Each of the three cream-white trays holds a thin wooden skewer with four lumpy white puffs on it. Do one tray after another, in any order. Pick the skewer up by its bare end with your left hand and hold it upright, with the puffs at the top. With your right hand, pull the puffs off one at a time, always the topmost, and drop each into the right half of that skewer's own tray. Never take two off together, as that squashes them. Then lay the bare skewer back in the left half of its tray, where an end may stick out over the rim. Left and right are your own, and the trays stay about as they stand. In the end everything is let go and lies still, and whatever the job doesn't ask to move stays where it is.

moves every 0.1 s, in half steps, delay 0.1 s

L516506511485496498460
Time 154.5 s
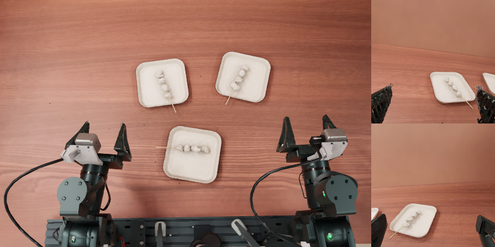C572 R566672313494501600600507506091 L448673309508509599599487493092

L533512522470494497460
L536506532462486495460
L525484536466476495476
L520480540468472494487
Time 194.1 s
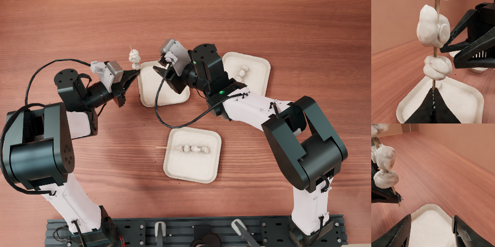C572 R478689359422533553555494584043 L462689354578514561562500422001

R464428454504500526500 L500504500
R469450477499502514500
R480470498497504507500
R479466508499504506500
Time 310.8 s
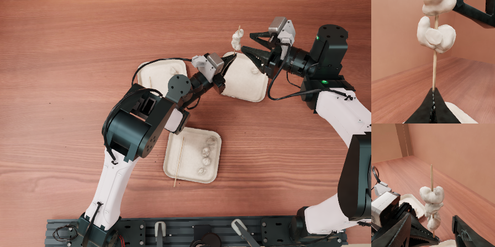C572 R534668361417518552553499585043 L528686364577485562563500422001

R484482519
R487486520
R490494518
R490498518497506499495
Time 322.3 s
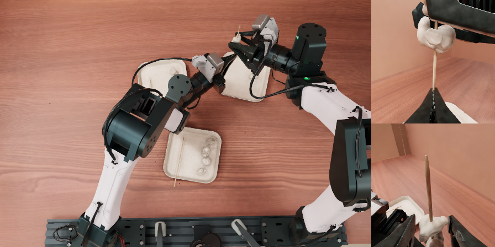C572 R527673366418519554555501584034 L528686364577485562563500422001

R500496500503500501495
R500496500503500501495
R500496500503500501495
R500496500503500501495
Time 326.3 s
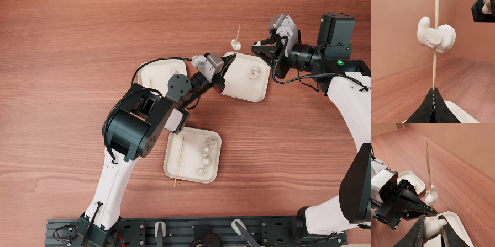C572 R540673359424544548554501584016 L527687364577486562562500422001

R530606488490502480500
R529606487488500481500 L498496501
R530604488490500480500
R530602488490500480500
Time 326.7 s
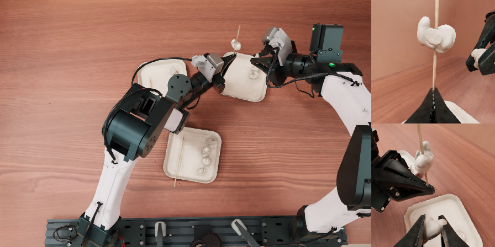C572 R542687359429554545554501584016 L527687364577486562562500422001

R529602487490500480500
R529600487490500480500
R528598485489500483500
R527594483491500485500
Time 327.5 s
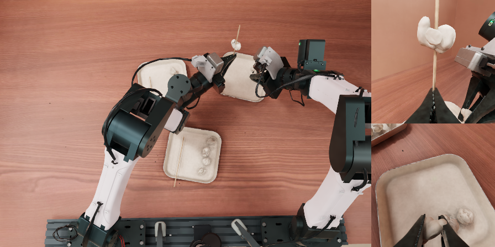C572 R546712359438567541554499584021 L527687364577485562562500422001

R513520480497498499511
R512516481
R512516481
R512516481
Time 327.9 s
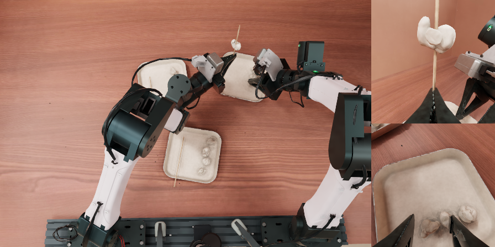C572 R547714359438567540554499584037 L527687364577485562562500422001

R503480482507500515507
R493444481514500527507
R484412477519500538500
R478382480524498546500
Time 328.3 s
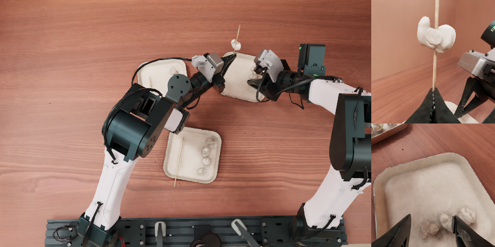C572 R545710359434559546554496584043 L527687364577485562562500422001

R476374480522498550500
R476382473515496552500
R467390473512496549500
R462396476509496549500
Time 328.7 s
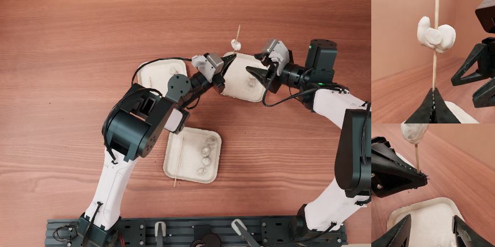C572 R541692362424536554555491583043 L527687364577485562562500422001

R462426481500496538500
R456458482489494528500
R461480486487494517500
R470488493490496511500
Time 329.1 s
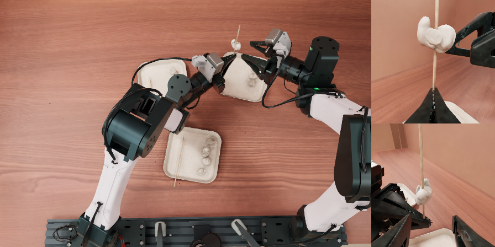C572 R535680363419519556556495583043 L527687364577485562562500422001

R477492500494498506500
R479490508
R480490513
R484494512
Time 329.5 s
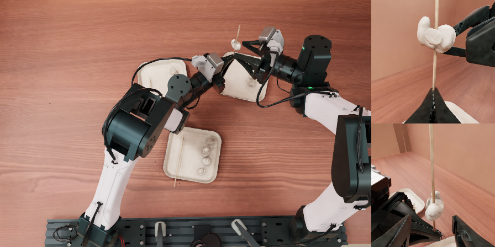C572 R530679363418518553554500584043 L527687364577485562562500422001

R487496513
R488496512500502500495
R488496512502502499495
R487496510
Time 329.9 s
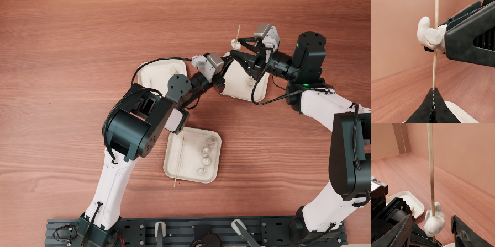C572 R528679364418518554555500584040 L527687364577485562562500422001

R491498508
R496500505
hold
hold
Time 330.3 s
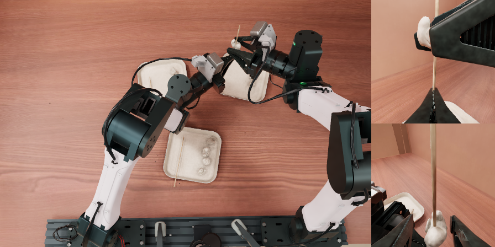C572 R527678365418518554555500584039 L527687364577485562562500422001

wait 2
R501498502501500502495
R501498502501500502495
R501500502500500500495
R500500500500500500495
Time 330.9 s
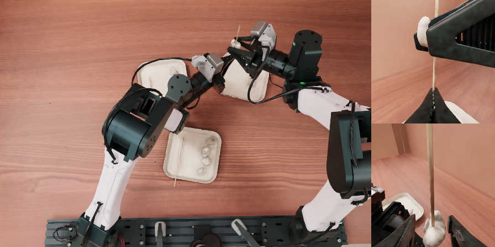C572 R527678366418518554555500584034 L527687364577485562562500422001

R500498500500500500495
R502500499500500500495
R502500499500500500495
R502500499500500500495
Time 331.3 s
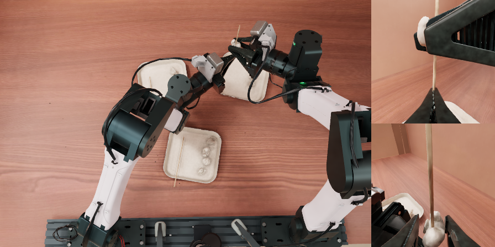C572 R527678366418518554555500584027 L527687364577485562562500422001

R502500499500500500495
R502500499500500500495
R502500499500500500495
R502500499500500500495
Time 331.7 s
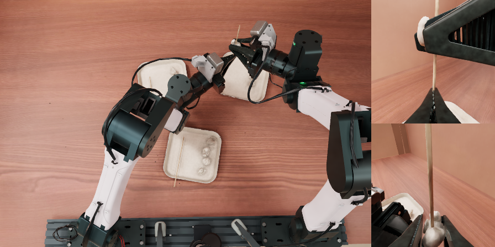C572 R527678366418518554555500584020 L527687364577485562562500422001

R502500499500500500495
R500500500500500500495
R502500499500500500495
R502500499500500500495
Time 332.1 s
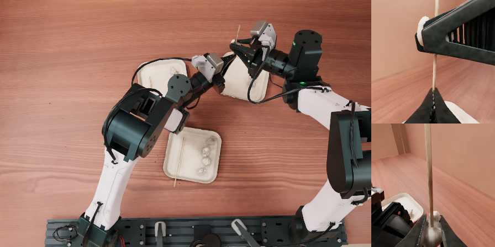C572 R527678366418518554555500583012 L527687364577485562562500422001

hold
hold
hold
R501472497
R501444497
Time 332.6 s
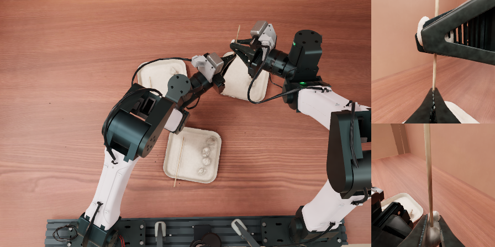C572 R527678366418519554555500583011 L527687364577485562562500422001

R501414497
R499386498510500501500
R497366499515500502500
R498354501520500502500 L501508502
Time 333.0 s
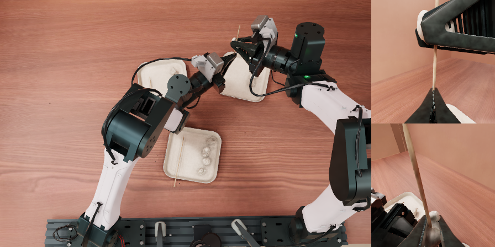C572 R527674365418525552555508583011 L527684364577483561562501422001

R498344501523500502500 L501518502
R498332501527500502500 L501524502495500503500
R498352501530500503500 L500528500493502504500
R500356500533500503500 L501534497490502504500
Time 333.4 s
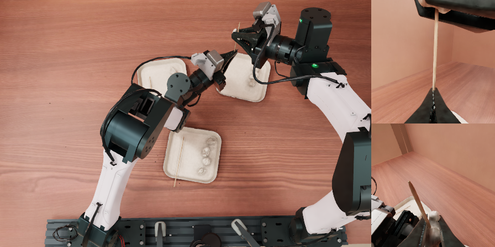C572 R526665365418527551555511583011 L527682364576481562563502422001

R502360499530500503500 L501538494491502505500
R507364496527502502500 L503538493491504505500
R510368494528502504500 L503540493491504505500
R524376485530502503500 L505538492491504505500
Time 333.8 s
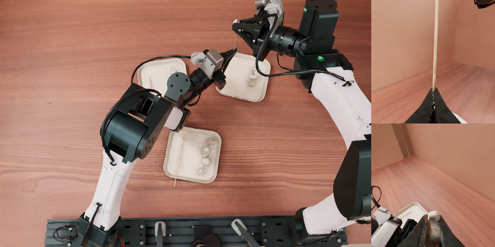C572 R526657365418526551554510583011 L527682365576481562564502423001

R533382477527502502500 L505540492491504505500
R553404465522502498500 L503538493491504505500
R569422455520500495500 L501538497489502505500
R565456460521500489500 L492538503488500503500
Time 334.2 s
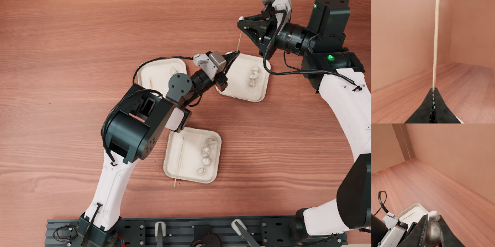C572 R530651362418526551555510583011 L529682363578481559561504421001

R550496467517496485500 L486532508489496502500
R525544473507494484500 L488528507491496501500
R516572476501494483500 L490526506493496500500
R515586479496496482500 L490526506493498500500
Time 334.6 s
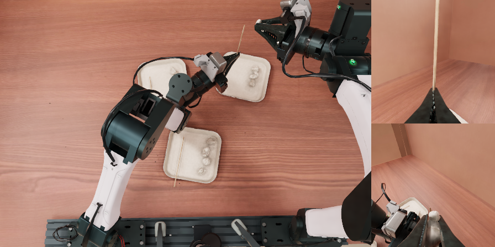C572 R537651359420528553556503583011 L529683363579483560561503421001

R517590482495496480500 L490526506493498500500
R519596488495498480500 L491526505493498500500
R521604489492500479500 L491526505493498500500
R521610489490500480500 L491526505493498500500
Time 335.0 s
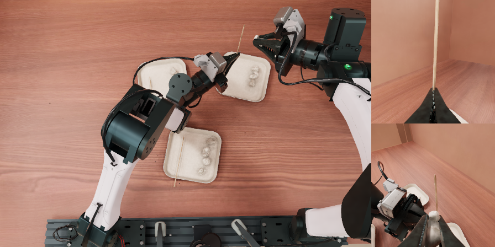C572 R538662356421536550554501584011 L529683363578483560561503421001

R521606489490500480500 L491526505493498500500
R522606486489500479500 L491526505493498500500
R522606486489500479500 L491524505493498500500
R521606485489500479500 L491526496481494507500
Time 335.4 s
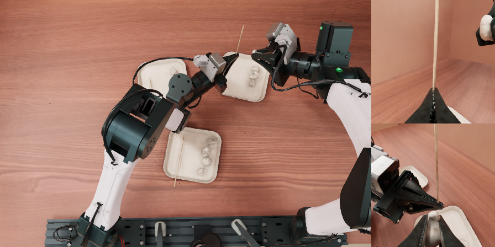C572 R540676355425546547554501584011 L529685363578484560561502421001

R523608484489500479500 L492524486470490516500
R522606482490500480500 L492510479465488519500
R520604483490500480500 L496462479476488515500
R520602483490500480500 L502450477478488514500
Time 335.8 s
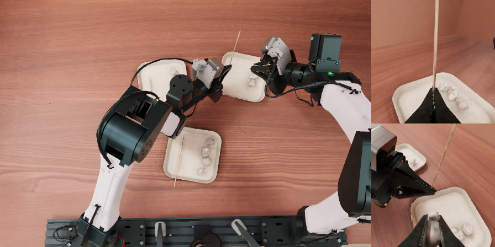C572 R542691354430555545554501584011 L525697362575510565566491425001

R519602481489500479500 L505464474474488516500
R518600480490498480500 L502474473473488517500
R516596481489498483500 L500474474474486516500
R513586480493498488500 L501472476474486516500
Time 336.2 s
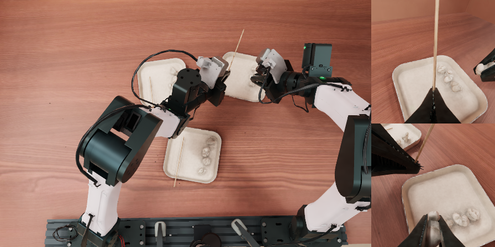C572 R545704353435564542555500584011 L525699358568535565572485432001

R511576479496498493500 L502472477473486514500
R506554480495498496526 L506466482475486513500
R506536480494498499526 L511454491479486511500
R518494475496498498514 L515446498484488508500
